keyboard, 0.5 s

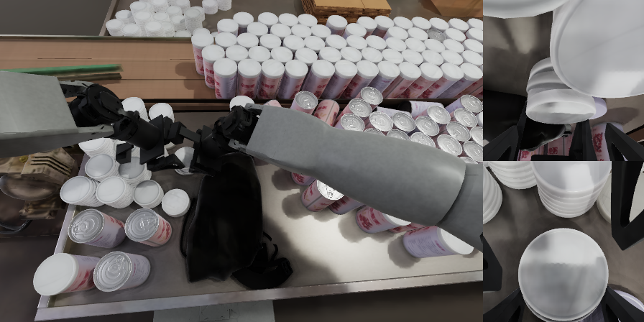R -97 519 268, -58 81 5, 9 0 100, 63. L -132 485 269, 49 86 10, -19 0 98, 74. Camera 550, 5 89 46, 100 -6 0

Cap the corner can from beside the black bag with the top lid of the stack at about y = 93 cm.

R> x2 L> d3 f16 w1 x1
